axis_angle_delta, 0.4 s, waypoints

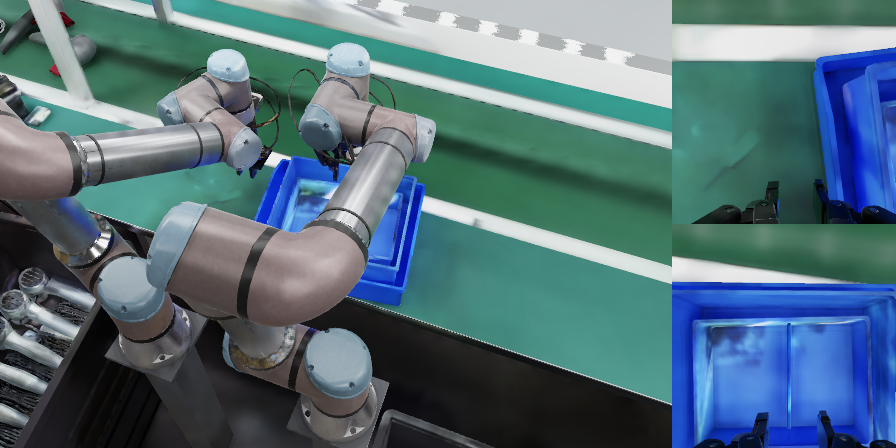R 400 -76 223, 0 0 -100, 14 -99 0, 39. L 399 171 140, 0 -1 -100, 0 -100 1, 29. Camera -412 -361 1215, 55 21 -80, 36 -93 0

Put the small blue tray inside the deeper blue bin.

right position: 0.0 0.0 -0.2; rotation: 0.12 0.96 -0.26 0.2; gripper: 3.9
left gripper: 2.8
